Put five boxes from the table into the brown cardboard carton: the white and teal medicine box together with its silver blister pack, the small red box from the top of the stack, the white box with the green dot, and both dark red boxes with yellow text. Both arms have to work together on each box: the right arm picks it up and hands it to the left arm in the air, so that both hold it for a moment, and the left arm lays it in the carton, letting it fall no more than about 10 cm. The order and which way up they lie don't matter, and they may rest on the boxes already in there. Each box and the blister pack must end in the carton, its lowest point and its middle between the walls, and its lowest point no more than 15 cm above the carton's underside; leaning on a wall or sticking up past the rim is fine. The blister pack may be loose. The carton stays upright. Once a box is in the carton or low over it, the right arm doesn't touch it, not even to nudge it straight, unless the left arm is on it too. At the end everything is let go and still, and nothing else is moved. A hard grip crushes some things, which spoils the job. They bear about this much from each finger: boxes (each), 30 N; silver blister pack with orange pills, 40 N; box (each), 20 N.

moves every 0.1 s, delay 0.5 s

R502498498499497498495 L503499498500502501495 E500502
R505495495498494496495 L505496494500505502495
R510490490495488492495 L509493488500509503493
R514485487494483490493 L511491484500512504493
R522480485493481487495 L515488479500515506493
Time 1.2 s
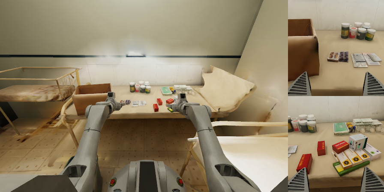C528 R563619439500547588600501499117e554594284 L446616440498544590600499503119e437594282 E500527

R525480483492480486493 L517486476500517508493
R527478483492479485493 L518485474500519508493
R529477484492479485495 L517485474500519508493
R531478484492479485493 L517485473500519509493
R531476485493479485493 L518484473501519509493
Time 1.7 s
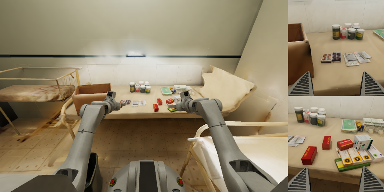C528 R567615432484557581596488527107e575589288 L453610433513543589598506483105e427592279 E500527

R531476486494480485493 L518484474501519508493
R530477486494480486493 L519483475501520508493
R530479487493479486495 L519481475501520508493
R529480487493479486493 L518478477502519509493
R527480488494479486493e512459514 L519479476502519509500
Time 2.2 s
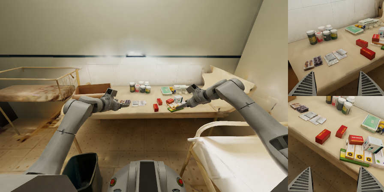C528 R575609423472572563575476561095e601574293 L463603421534546582587517454091e411586276 E500527

R525483488494479487493e509459513 L520478476501520508500
R525481489495479487493 L520478477501520508500
R523481489495479487494 L518477478502519508500
R523479490495479488500 L518477478502519507500
R524475493495478488500e497436515 L518478477502519507500
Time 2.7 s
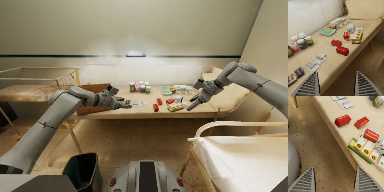C528 R587605411472589537535474590083e614551299 L475595406556552565560528425078e397572278 E500527

R522474493495476487500e489438518 L518477478502519507500
R523473493495474485500e482443520 L518477479502519507500e493461519
R522474494496475486500e479452519 L515478484502516506500e494461517
R517476497496478488500e478463517 L507478490503512506500
R508482501498485492500 L506483493502509504500
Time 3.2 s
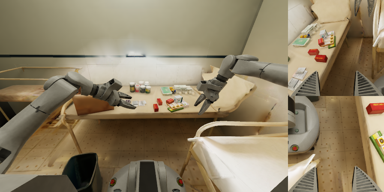C528 R597607401482597513497486599077e614530305 L486587393568560543528534410078e391557284 E500527

R503489502499489494500 L505488495502507503500
R502497498499495497500 L503493499502503501500e497483502
R500498500 L501496500e496486500
R499498500 L497496503
L499497501
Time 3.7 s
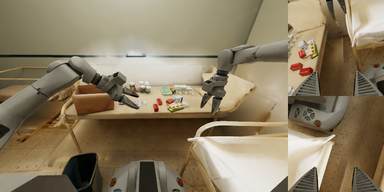C528 R606602396497600501464498593077e609515311 L493580384571565528504536407078e390546290 E500527

L500497501
L500497501
L501498501
hold
B505500500
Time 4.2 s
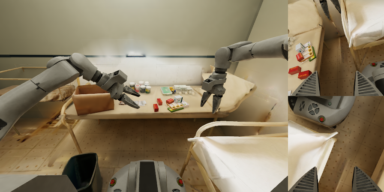C528 R606601396500600500460500592077e606513313 L493579384571566527501537407078e389542291 E500527

B510501500
B515501500
B519502500
B521502500
B522503500
B522503500
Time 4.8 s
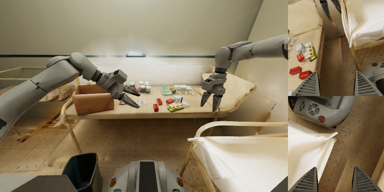C528 R606601396500600500460500592077e607513313 L493579384571565527501537407078e389542292 E500527

B522503500
B522504500
B522504500
B522504500
B522504500
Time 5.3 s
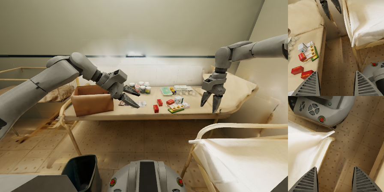C527 R609597399500600500460500592077e609509316 L496575388571565527501537407078e392538295 E500527

B522504500
B522503500
B522503500
B522503500
B522504500
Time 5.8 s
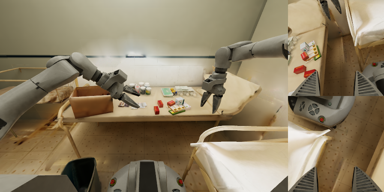C527 R604600396500600500460500592077e605512313 L491578384571565527501537407078e387541291 E500527

B522504500
B522504500
B522504500
B522504500
B522504500
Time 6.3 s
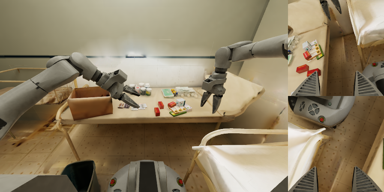C527 R606599399500600500459500591077e607511315 L493577386571565528501537407078e390541292 E500527

B522504500
B523504500
B523503500
B523503500
B522503500
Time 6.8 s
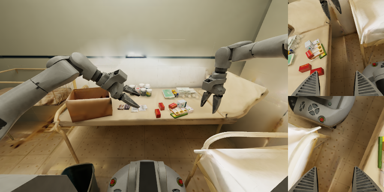C527 R606599396500600500460500592077e606511313 L493577385571565527500537407078e389541292 E500527

B522504500
B522504500
B522504500
B522504500
B522504500
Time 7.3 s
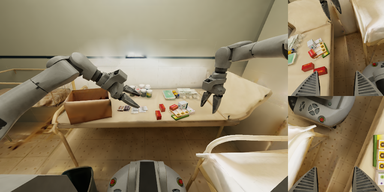C527 R608600397500600500461500592077e607512313 L494578386571565526500537407078e389541294 E500527

B522504500
B522504500
B522503500
B522503500
B522503500
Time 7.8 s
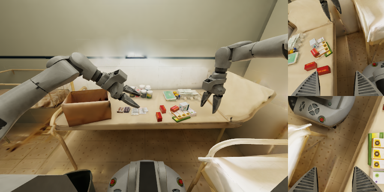C527 R607601399500600500461500592077e607513316 L494579388571565527500537407078e389543295 E500527

B522504500
B522504500
B522504500
B522504500
B522504500
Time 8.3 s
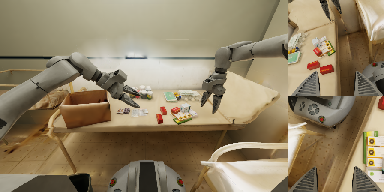C527 R607599398500600500461500592077e607511314 L494577387571565527500537407078e389540294 E500527

B522504500
B522504500
B522503500
B522503500
B522503500
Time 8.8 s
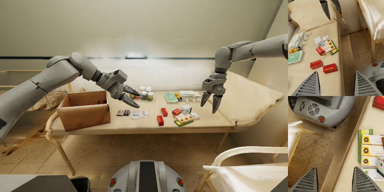C527 R607601397500600500460500592077e608513314 L494579385571565527501537407078e390542292 E500527

B522504500
B522504500
B522504500
B523504500
B523504500
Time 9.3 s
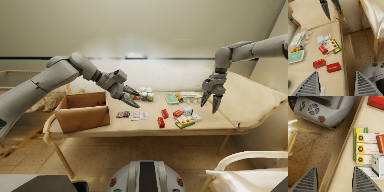C527 R603600400500600500460500591077e604512317 L490578388571565527501537407078e386542294 E500527

B523504500
B522504500
B522503500
B522503500
B522503500
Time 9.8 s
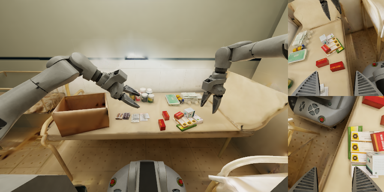C527 R601601400500600500459500591077e602513317 L488579387570565528502537407078e385543293 E500527

B522504500
B522504500
B522504500
B522504500
B522504500
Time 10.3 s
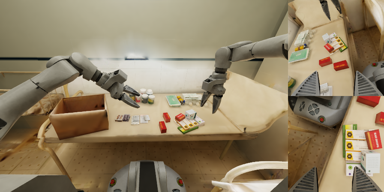C526 R605597400500600500460500592077e606509317 L492575388571565527501537407078e388539295 E500527

B522504500
B522504500
B522503500
B522503500
B522503500
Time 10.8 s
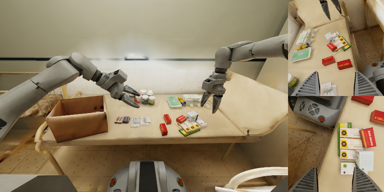C527 R606596397500600500461500592077e606508314 L493574387571565527500537407078e388538294 E500527

B522504500
B522504500
B522504500
B522504500
B522504500
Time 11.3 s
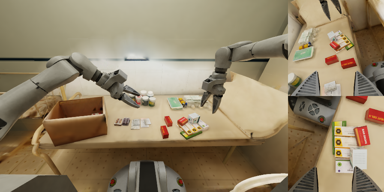C527 R605604398500600500461500592077e605516315 L492582387571565527500537407078e387546295 E500527

B522504500
B522503500
B522503500
B522503500
B523504500
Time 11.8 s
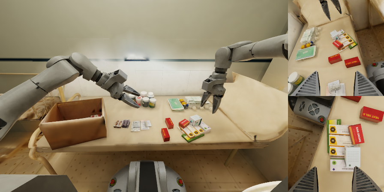C527 R607600398500600500460500592077e608512315 L494578387571565527501537407078e390542294 E500527

B523504500
B523504500
B522504500
B522504500
B522504500
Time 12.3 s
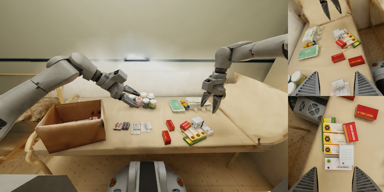C527 R607601395500600500460500592077e607513312 L494579384571565527501537407078e390542291 E500527

B522504500
B517503500
B512502500
B508502500
hold
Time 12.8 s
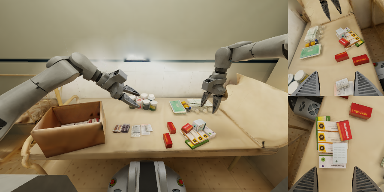C527 R604601396500600500461500592077e604513313 L491579385571565527500537407078e387542293 E500527

hold
hold
hold
hold
R500508500
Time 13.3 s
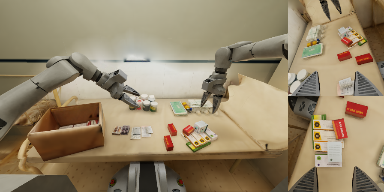C527 R606602393500600500462500592077e605514310 L493580384571565526499538407078e387543292 E500527

R500515499
R501531496
R501542494
R501546493
R501545494499499499500
R502536495e496510504
R501526496
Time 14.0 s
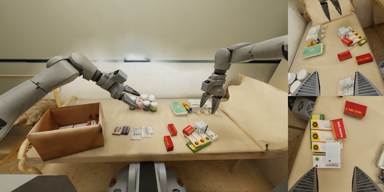C527 R610603393499600502461498592077e610512309 L497577382571565526500538407078e392540289 E500527

R497511500
R498505500
R500502499
R499502499
R499502499
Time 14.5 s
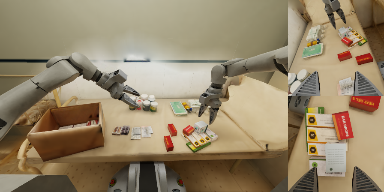C527 R610621391500600501461499592077e611517309 L497577382571565526500538407078e392540289 E500527

R499502499
R499502499
hold
hold
hold
R500505499
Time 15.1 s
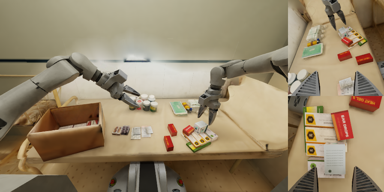C527 R610622391500600501460499592077e610518309 L497577382571565526500538407078e392540289 E500527

R500510498
R501514498
R502515498
R502515499
R502515500
R503514500499500500495
R502513500499499500495
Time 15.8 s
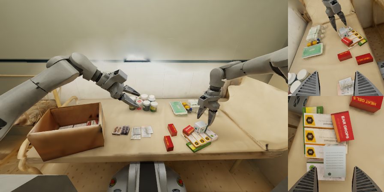C527 R609625390500600501460499592077e610519309 L497577382571565526500538407078e392540289 E500527

R499508500500499500493
R497503500500500500493e499497501
R500500501500500500493
R500497504501500500493
R500498502501500500493
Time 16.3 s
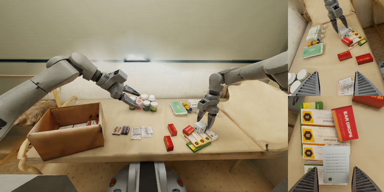C527 R611632390500600500460500592073e609523310 L497577382571565526500538407078e392540289 E500527

R500499500500500500493
R503498501500500499494
hold
hold
hold
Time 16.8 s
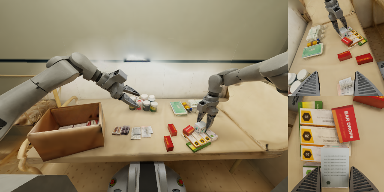C527 R609633390499600500460500592060e608524310 L497577382571565526500538407078e392540289 E500527

R500500500500500500507
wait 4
R500491501
R500481501
R495463500500501502500
R488450500501501503500
R467451501503503509500
R449457500504504513500
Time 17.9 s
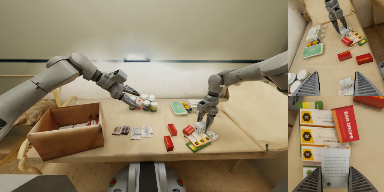C527 R610631390500600500460500592058e610520310 L497577382571565526500538407078e392540289 E500527

R438468499504505516500
R432474500505505517500
R430477499505505517500
R430477498504504517500
R430477498504504517500
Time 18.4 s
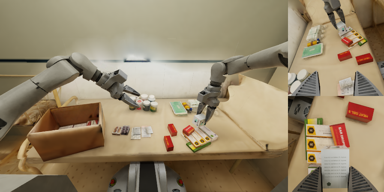C527 R596612389488599503464493593058e614510305 L497577382571565526500538407078e392540289 E500527

R431478498504505517500
R431478498504505518500e511508489
R431478498504505518500e510512491
R434483494503505517500
R433484493503505517500
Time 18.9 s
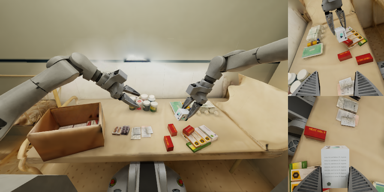C527 R565603388464592511474479594058e619505299 L497577382571565526500538407078e392540289 E500527

R437483495503504516500
R443485495502503514500
R458490496501502510500e501515502
R470494496501502507500e501514502
R488502497499502504500
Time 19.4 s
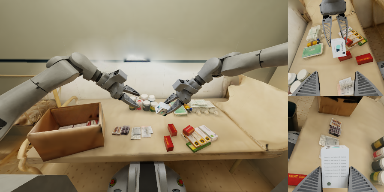C527 R529592387438575523492465593058e622508296 L497577382571565526500538407078e392540289 E500527

R495501497
R498497500
R498497500
R498497501
R498497501
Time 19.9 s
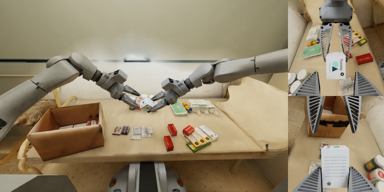C527 R513589386430566527500462592058e623511296 L497577382571565526500538407078e392540289 E500527

hold
hold
hold
hold
hold
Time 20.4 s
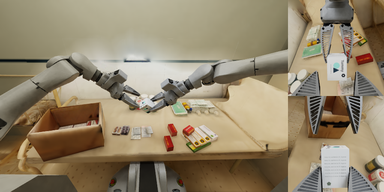C527 R513588386430566527501462593058e623511296 L497577382571565526500538407078e392540290 E500527

L505505502
L511509503
L518515506499500500495e506497511
L521517508499499500495e508496514
L517510509500499500493
L514508506500500500493
L507505504500500500493
L502502503500499500493
L499501502500499501493
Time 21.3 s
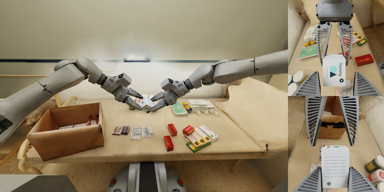C527 R513588386429565527501462593058e623512296 L504583383571566526500536407073e394541292 E500527

L499501501500500501493
hold
hold
hold
hold
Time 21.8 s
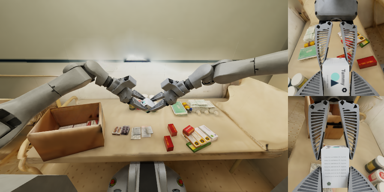C527 R513588386429566527501463593058e623512296 L507584384571566526500537407058e396541295 E500527

R500500500501500500520
R500500500501500500520
R500501500500499500514
R500502499500499499505
hold
hold
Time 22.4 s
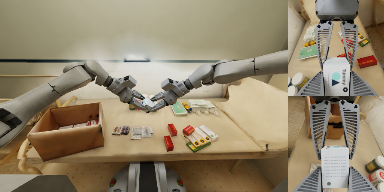C527 R513588386429565527501462593063e623512296 L507585384570566526500537407057e396541295 E500527

hold
R507494498 L493498501500496499500
R513488496 L485497501499492499500
R532488494499499496500 L471500498495485498500
R546491493499497493500 L460500498494479497500
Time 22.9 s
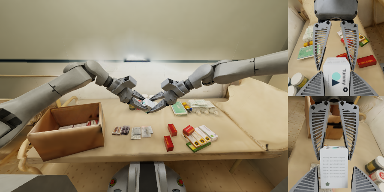C527 R513588386429565527501462593074e623512295 L507585384570566525499536407056e396541295 E500527

R556506500499494487500 L451502496492475498500
R559521505498492482500 L448506494491474498500
R559531507497490479495e489501517 L445505494491474498500
R557534506497489479495e487505519 L444507492491474497500
R556539504497490480495 L440508492491473497500
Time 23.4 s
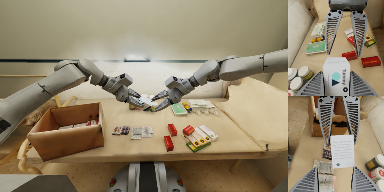C527 R523585383432569524495463593074e624510293 L497580386567564538519534408056e392541288 E500527

R556538504497490479493 L439511490491474497500e490495474
R556537503496490479495 L437510489491475497500e484471466
R556538503496489479493 L422506493492472498500e483459460
R556539503496489479494 L410506494492470498500e487463460
R554540502496490479495 L407507492491470498500e491470464
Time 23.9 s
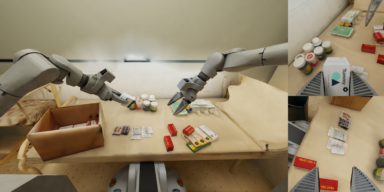C527 R553598386457589512468472591070e621510298 L469576387548566558561522424056e385541274 E500527

R540544500497492485500 L412511491491472498500e495477473
R526547499498495490500 L423512490492475498500
R513540497498498495500 L429512490492476498500
R504530496 L429510492492477498500
R501517497 L429509493493477498500
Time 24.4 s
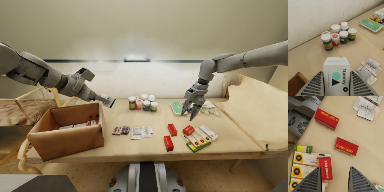C527 R582615389491600503446493584059e613513306 L437576384527569567588510454056e381534261 E500527

R501508497 L430508493493477497500
R502503498 L438522495494479497500
R502502499 L443532499495481498500
R502502499e498494502 L465550501496489498500
R502502498e498493502 L479556505498494500500
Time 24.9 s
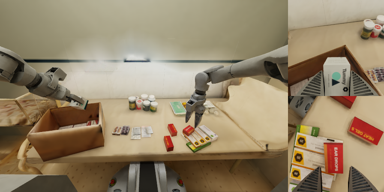C527 R588630389500600501442499582059e608519311 L400578381502576565600503494056e380526253 E500527

R498497502 L496561506
L502559508
L505553506
L505546503
L503534501e502523500
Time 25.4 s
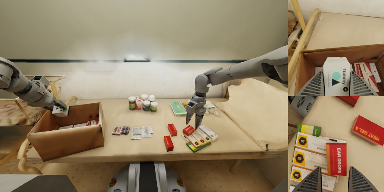C527 R588631388500600501442500581059e608519311 L376597381487581557598501520056e381526254 E500527

L504528499e502520499
L505516499
L503506499
hold
hold
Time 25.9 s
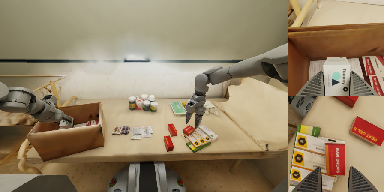C527 R588631388500600501442500582059e608518311 L375620384487581558598501521056e381537255 E500527

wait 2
R500506500 L500500500500500500520
R500512499 L500500500500500500520
R500518497 L500500500500500500513
R502520497
R503519498499499500495
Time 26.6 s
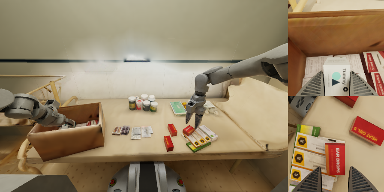C527 R588631389500600501442499582059e607519311 L377624384488581557598500520060e381541255 E500527

R502518498499499500495
R501511498500499500493
R499505499500499500493
R500502499500500499493
R501501500500500499493
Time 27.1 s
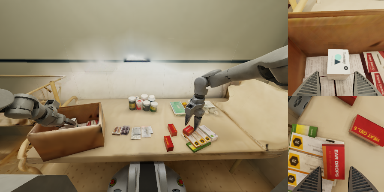C527 R588637389499600501442499582057e607521312 L377624384488581557598500521074e381541255 E500527

R500501499500500500493
R501501500500499500493
R501500500500500500495
hold
hold
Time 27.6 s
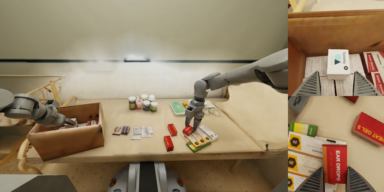C527 R588640388499600501442499581045e606523312 L377624384488581557598500521074e381541255 E500527

hold
hold
hold
R500491500 L501491498500501500500
R500482500 L501481497501503500500
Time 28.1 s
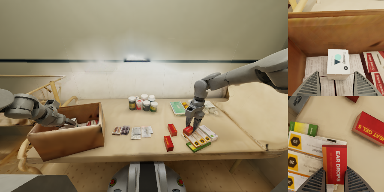C527 R588640388499600501442499581040e607522312 L377624384488581557598500521074e381541254 E500527

R495464502500501501500 L503466491500505501500
R490451502500501503500 L503456487500507501500
R472447503502504509500 L505446485500509502500
R457450502503507514500 L509444483500511502500
R446459500503509518500 L526448486502516502495
R442466500503510519500 L539455489503520503495e499483487
R440470499503511520500 L556474493503524503494e499487488
